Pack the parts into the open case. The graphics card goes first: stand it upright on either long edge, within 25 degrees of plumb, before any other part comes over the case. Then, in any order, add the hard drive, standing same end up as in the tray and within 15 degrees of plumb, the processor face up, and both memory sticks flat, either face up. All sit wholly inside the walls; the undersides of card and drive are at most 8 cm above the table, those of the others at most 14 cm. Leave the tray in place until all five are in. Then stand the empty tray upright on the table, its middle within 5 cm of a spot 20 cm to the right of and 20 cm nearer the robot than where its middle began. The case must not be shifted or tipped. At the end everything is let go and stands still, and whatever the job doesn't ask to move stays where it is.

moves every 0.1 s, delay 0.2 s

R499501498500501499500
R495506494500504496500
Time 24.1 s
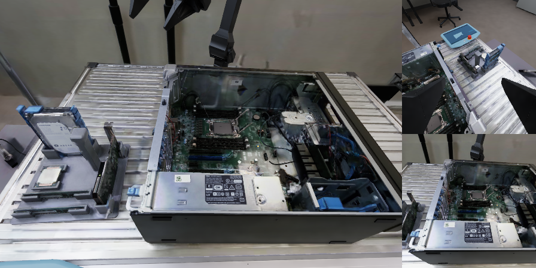C548 R474538358458565437417500555087

R489512488500508492500
R484518483500513487500
R480523479500516485500
R477530476501519484500
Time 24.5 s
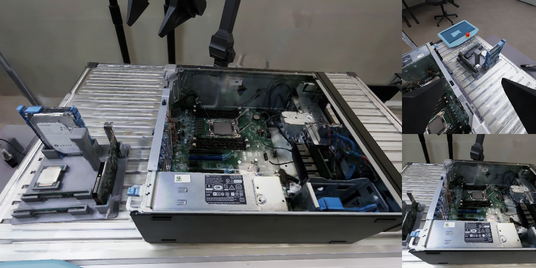C548 R471541355458569440421506562087

R476536474501521483500
R476540474501523483500
R477544476501524484500
R478546478502524485500
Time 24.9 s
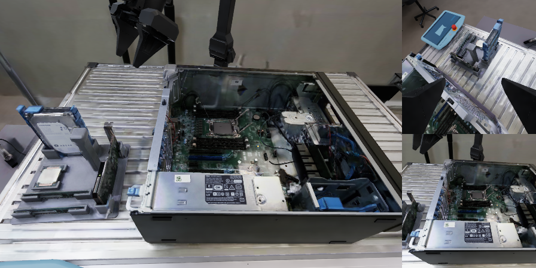C548 R462555346460578453444520581087

R481545480502523487500
R484541483501521489500
R487535488501517492500
R490527492501513494500
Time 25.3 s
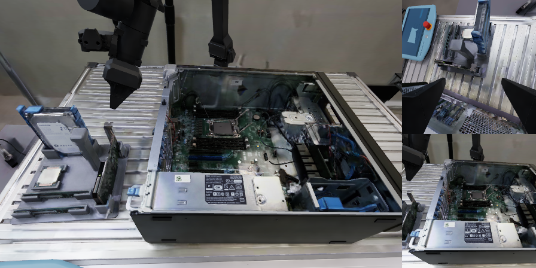C548 R454573338463587468478525594087

R495516495500508497500
R498506498500504499500
hold
hold
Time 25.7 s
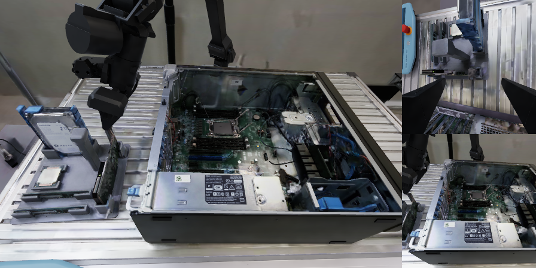C548 R451583335464590475495525597087

hold
hold
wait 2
R498503498499499500460
R496506497499499500460
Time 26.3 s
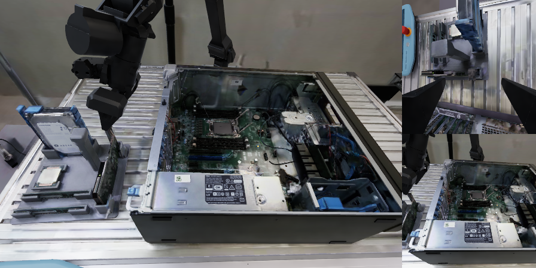C548 R451584335464590476496524597087

R496508497500500500471
R496508498500500501493
R497506498500500501510
R497505498500500500490
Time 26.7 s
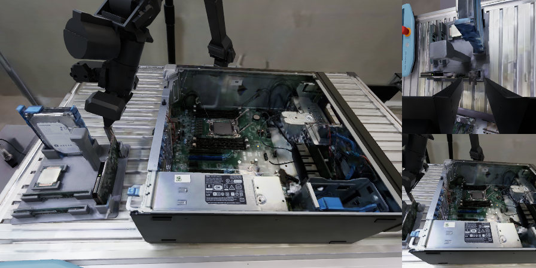C548 R449586334464590475495525597040

R498504498500500500493
R497505498
R498505498
R498504499
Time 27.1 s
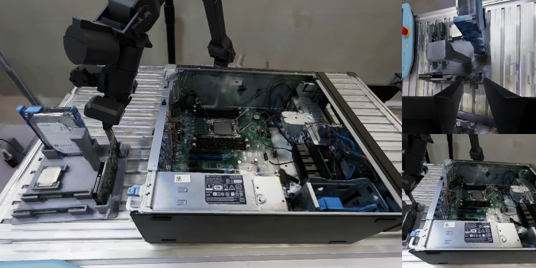C548 R448588333464590475495525597034

R498504499
R499504500
R499504499
R498504499
